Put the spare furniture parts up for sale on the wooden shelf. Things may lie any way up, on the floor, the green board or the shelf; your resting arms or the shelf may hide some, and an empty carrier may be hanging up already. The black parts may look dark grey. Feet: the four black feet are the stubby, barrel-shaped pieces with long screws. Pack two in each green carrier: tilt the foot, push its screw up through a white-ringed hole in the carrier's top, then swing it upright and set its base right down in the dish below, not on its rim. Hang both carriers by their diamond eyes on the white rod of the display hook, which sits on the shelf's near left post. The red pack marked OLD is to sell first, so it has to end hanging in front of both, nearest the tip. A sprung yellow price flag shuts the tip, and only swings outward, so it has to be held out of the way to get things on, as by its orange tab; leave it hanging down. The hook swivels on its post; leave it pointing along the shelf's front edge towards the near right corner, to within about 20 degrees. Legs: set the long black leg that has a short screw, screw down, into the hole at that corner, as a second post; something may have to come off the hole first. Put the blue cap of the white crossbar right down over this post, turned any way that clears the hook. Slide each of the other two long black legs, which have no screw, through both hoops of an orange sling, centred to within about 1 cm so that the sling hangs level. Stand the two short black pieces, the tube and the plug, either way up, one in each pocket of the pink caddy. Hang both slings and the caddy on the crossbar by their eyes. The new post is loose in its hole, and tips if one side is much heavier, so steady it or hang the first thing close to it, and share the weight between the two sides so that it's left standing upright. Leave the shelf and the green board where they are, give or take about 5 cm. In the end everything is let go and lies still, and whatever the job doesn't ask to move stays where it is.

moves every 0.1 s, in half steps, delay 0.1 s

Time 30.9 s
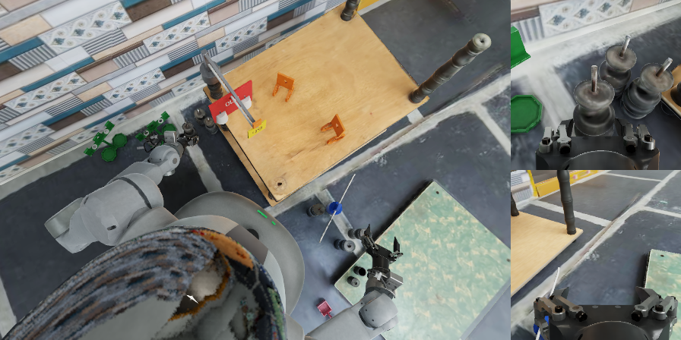C578 R613756252536557574589502454097e507707152 L428804359509582557599490498058e381692251

L487492479470460489490
L487492482471464491490
L486492480469462492490
L483490480471460494490e512514529
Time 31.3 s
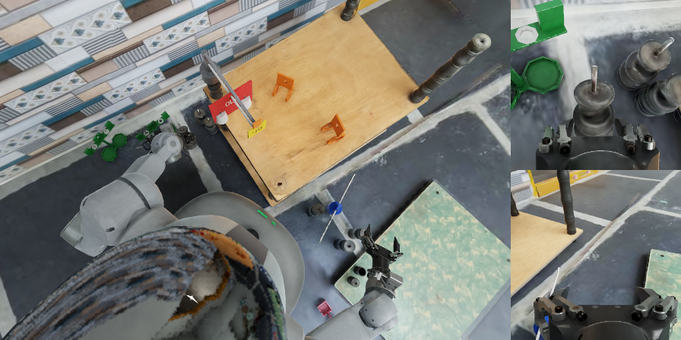C578 R613756252536557574589502454097e507707152 L424804352501593536594487530058e388697249

L483490483471460494490e501506544
L474492482466462497490
L477498491472466498490
L480504501477470498490e499502554
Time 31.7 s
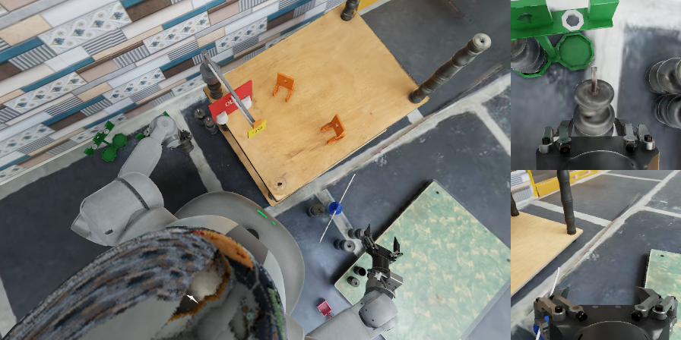C578 R613756252536557574589502454097e507707152 L420802347498599513581494558058e392700256

L484508500483480499490e479488552
L481506508491490502490
L494508500496494501490
L499504498e494494508
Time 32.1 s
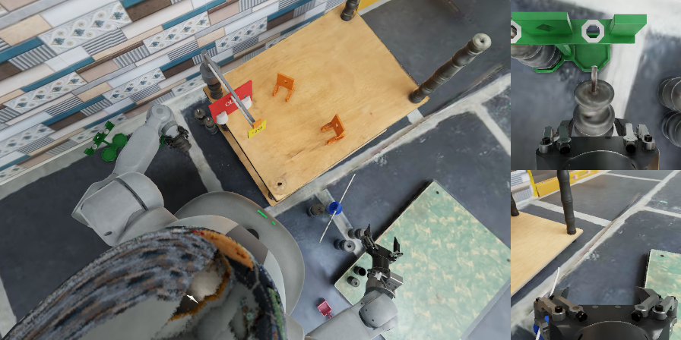C578 R613756252536557574589502454097e507707152 L418803347498600503573500568058e391700264

Le491494508
hold
hold
hold
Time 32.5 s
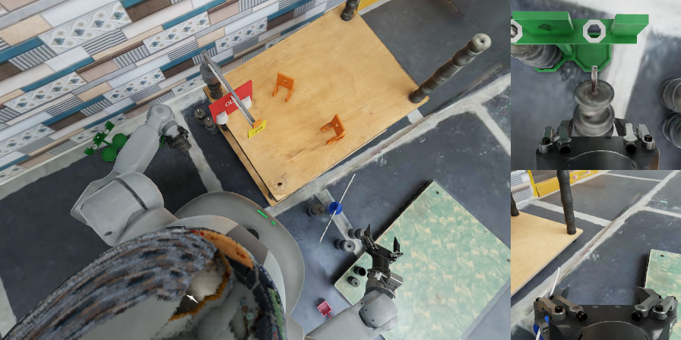C578 R613756252536557574589502454097e507707152 L418803347498600502573500569058e390700265

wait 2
L489502509
L482502518
L477500525e476480534
L478498527e472476538
L476500521502502506490
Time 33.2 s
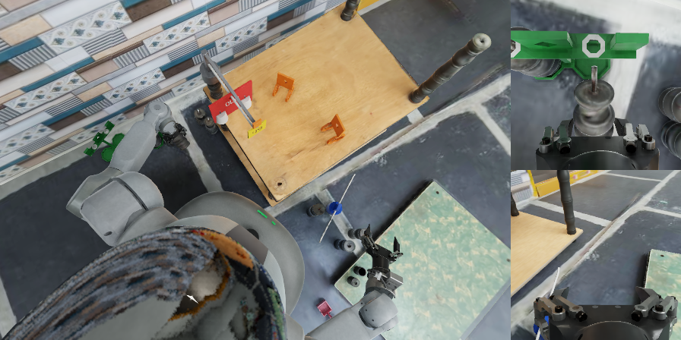C578 R613756252536557574589502454097e507707152 L415803351498600502572500569058e388698268

L482504513507500508490
L486504512512500511490
L488502510513500512490e493496492
L497500508513502512490e495496494
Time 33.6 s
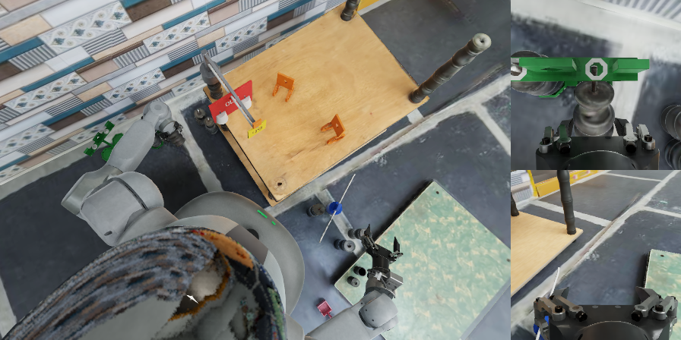C578 R613756252536557574589502454097e507707152 L410804355491599508572500569058e386696270

L492498512515502514490
L493498514513502512490
L492498509510500512490
L492492512509500508490
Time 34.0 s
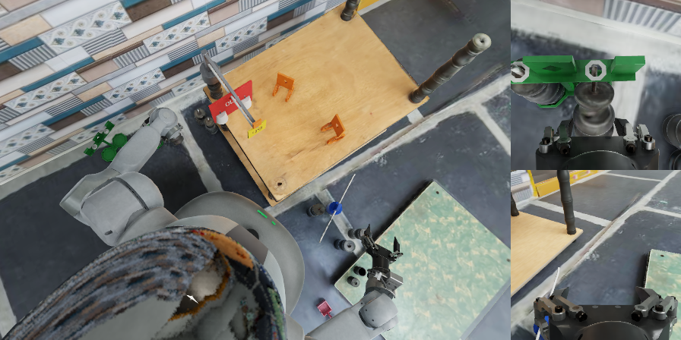C578 R613756252536557574589502454097e507707152 L408804357483597517572501569058e385696268

L492490512508502506490
L487490516512500511490
L489492518515500514490
L493498514516502515490
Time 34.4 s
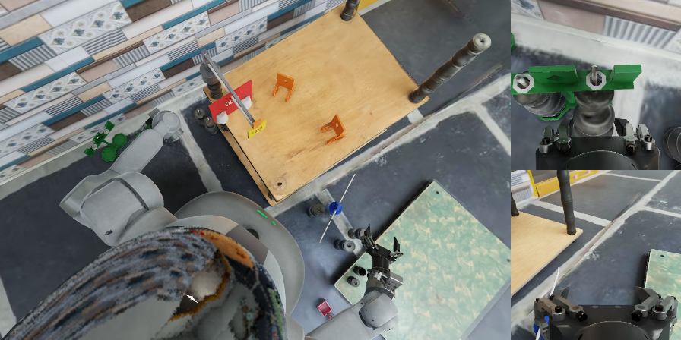C578 R613756252536557574589502454097e507707152 L404802360474593526572501569058e386696267

L493502514520502517490
L495504512521500519490
L492506509520500520490
L491506511520500520490
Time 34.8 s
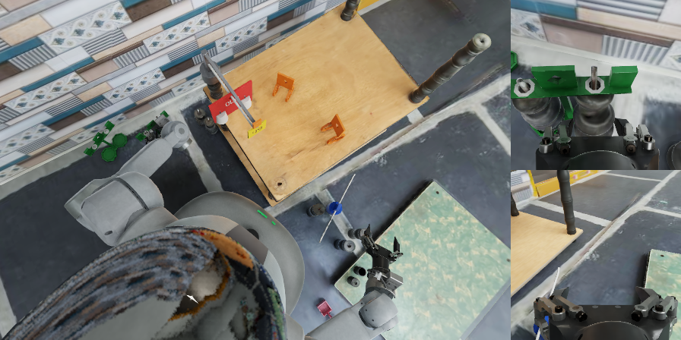C578 R613756252536557574589502454097e507707152 L401801364462584539572501569058e388698265

L491506511520500520490
L497506503510500512490
L497506503509502511490
L490498513516500515490
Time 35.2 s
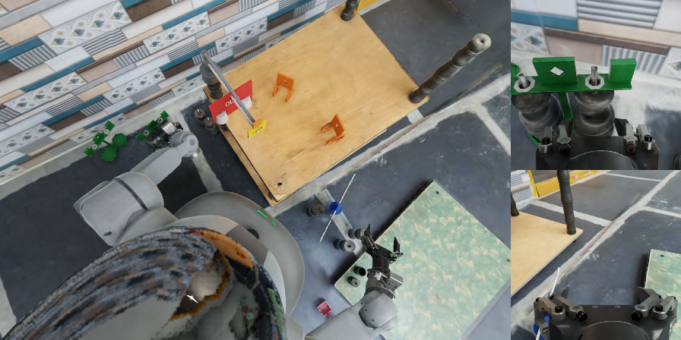C578 R613756252536557574589502454097e507707152 L400802366452573549572501569058e392701265

L495504504512500511490
L495506504512500511490
L489502512516500515490
L497506505512500514490
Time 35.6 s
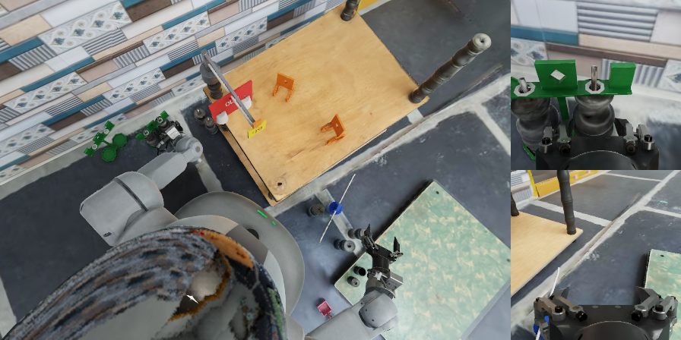C578 R613756252536557574589502454097e507707152 L398801368446562556572500569058e395703265

L497506500505500506490
hold
hold
hold
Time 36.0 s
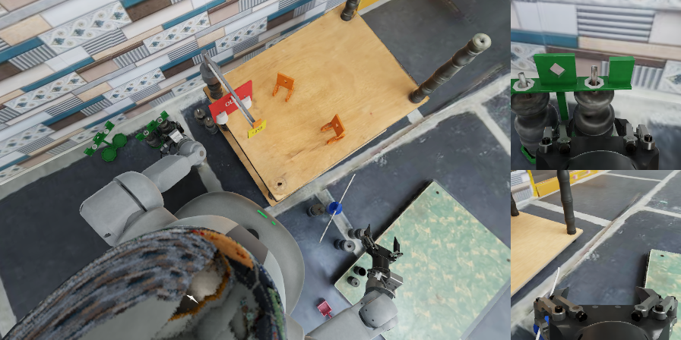C578 R613756252536557574589502454097e507707152 L397802368443558559572501569058e398704265

hold
L497500503499500498490
L497502503
L498504501
L501506502
L501508502
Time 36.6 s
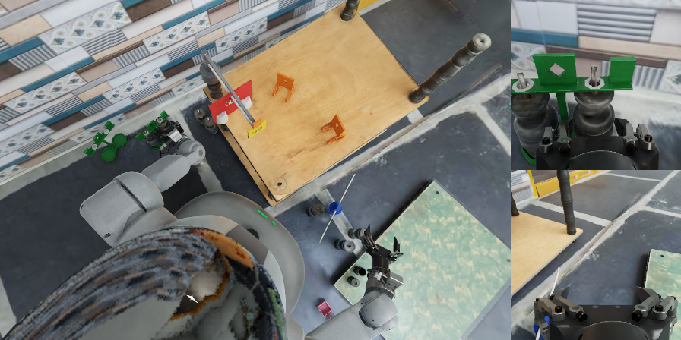C578 R613756252536557574589502454097e507707152 L397803369444558558572501569058e398704265

L502510499
L503510497
L503506497499500498514
L502504499499500498508
